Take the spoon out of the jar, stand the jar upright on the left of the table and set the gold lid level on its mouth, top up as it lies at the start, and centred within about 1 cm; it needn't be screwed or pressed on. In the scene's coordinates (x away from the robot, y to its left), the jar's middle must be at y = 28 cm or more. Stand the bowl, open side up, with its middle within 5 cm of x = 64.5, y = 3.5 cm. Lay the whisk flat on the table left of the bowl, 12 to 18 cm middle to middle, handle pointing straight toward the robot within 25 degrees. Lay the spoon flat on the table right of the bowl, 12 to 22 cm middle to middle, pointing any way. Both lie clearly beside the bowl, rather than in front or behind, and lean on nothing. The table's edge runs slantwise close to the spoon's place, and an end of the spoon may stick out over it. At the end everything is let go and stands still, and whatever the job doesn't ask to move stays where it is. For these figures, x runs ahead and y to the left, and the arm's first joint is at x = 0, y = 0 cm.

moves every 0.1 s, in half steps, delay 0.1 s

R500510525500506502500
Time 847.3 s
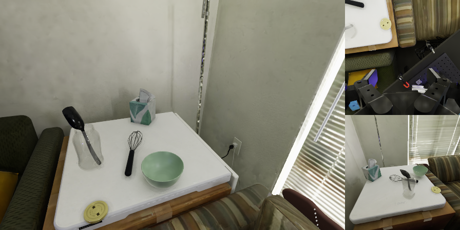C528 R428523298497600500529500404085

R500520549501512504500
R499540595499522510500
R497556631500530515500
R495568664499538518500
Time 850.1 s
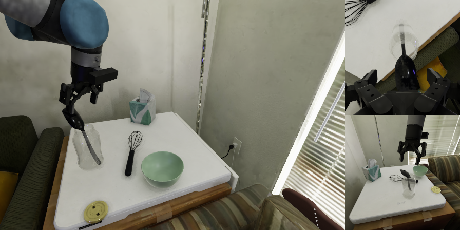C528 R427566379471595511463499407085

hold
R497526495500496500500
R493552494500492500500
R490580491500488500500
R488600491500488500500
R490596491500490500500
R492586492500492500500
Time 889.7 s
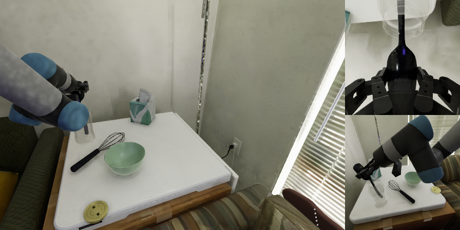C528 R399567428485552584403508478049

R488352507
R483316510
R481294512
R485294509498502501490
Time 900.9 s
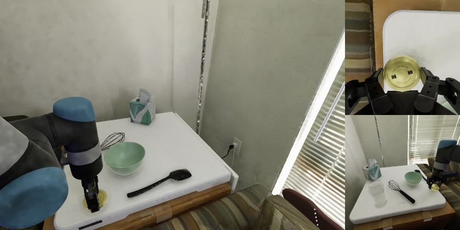C528 R448616335500600500458500591062

R437362651500556500490
R432370662500558500490
R426384675500558500490
R422398682500558500490
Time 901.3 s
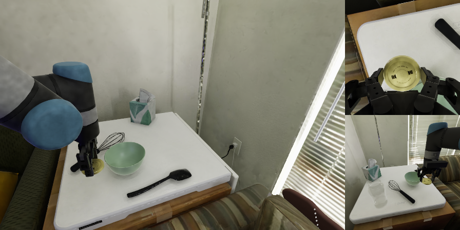C528 R441600352500600500479500598062

R421408688500558500490
R418418692500558500490
R418424694500556500490
R415426695500556500490
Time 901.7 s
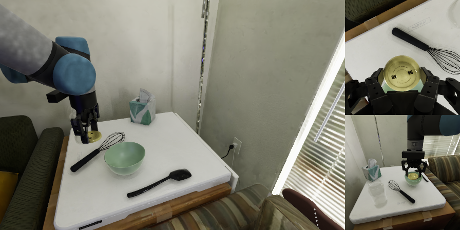C528 R432588375500600500503500600062

R420434682500552500490
R428440667500548500490
R441452636500540500490
R454464608500532500490
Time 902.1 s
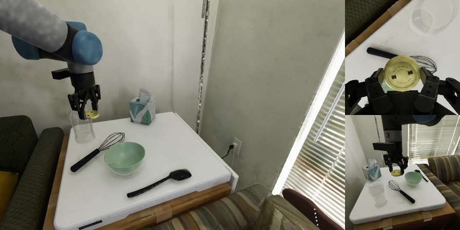C528 R423579397500600500525500597062

R466476576500524500490
R476486554498516500490
R485494535498512501490
R490498524498508501490
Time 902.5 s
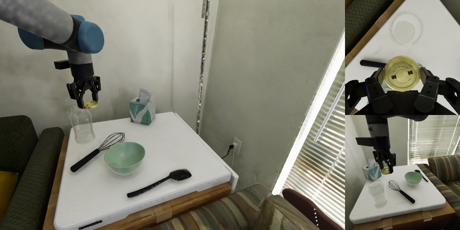C528 R418574408500600500536499593062

R494502515
R496504509
R497506505
R498506501
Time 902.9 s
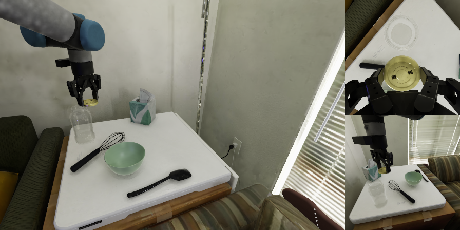C528 R417573410500600500538500592062

R498506500
R498506500
R500504500
hold
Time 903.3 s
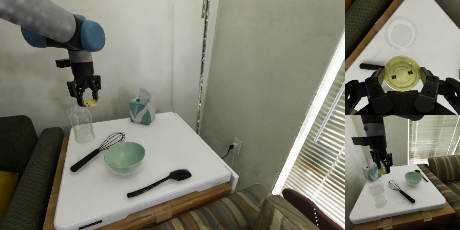C528 R417574411500600499539501592062

hold
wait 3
R479502509
R456506518
R433512528
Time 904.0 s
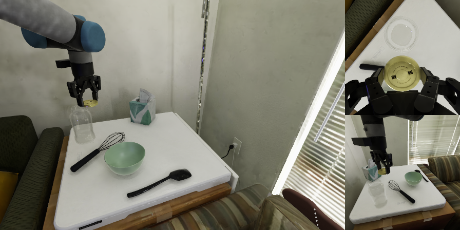C528 R416575411500600499539501592062

R415516534
R417522534
R422524532
R442528524
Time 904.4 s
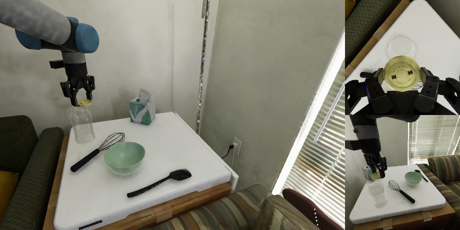C528 R408576414500600500538501592062

R459532516
R475530510
R486528507
R493522502
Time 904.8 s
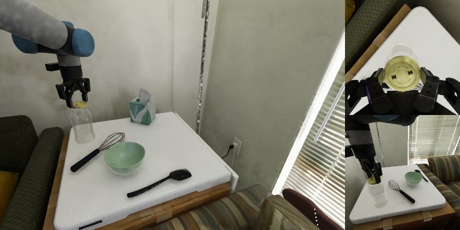C528 R402580417500600500538500592062

R496518501
R498514500
R499510498
R499508498
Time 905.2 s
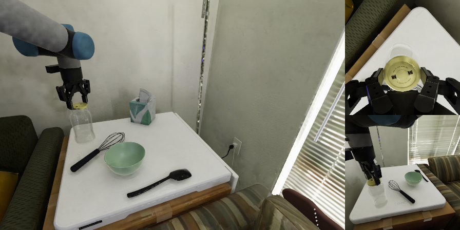C528 R402581417500600500538500592062

R497506497
R499506498
R499504498
hold
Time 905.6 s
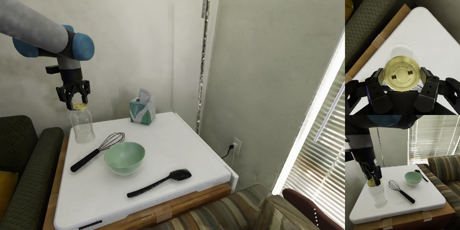C528 R401582417500600500539500592062

R500502498500500500523
R500502498500500500523
R500500500500500500523
R500500498500500500523
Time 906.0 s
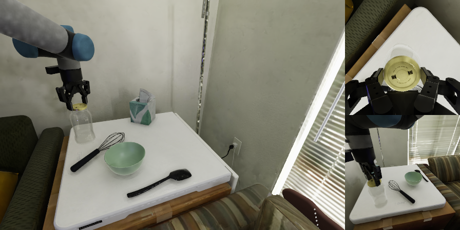C528 R401582417500600500539500592062

R500478498500500500523
R500454500500500500510
R500420500
R501390502
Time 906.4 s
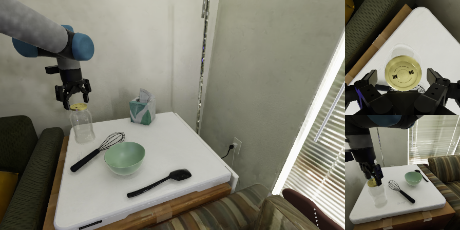C528 R401581417500600499539501592085

R501386502
R501388504
R501408504
R501426504
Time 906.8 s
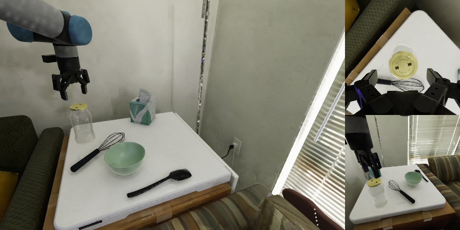C528 R401570416500600499539501592085

R501448504
R501464504
R501474504
R501480504
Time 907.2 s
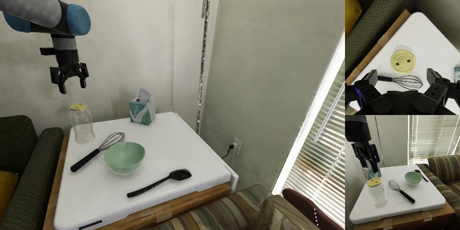C528 R401565417500600499539501592085

R501484502
R501488502
R502494500
hold
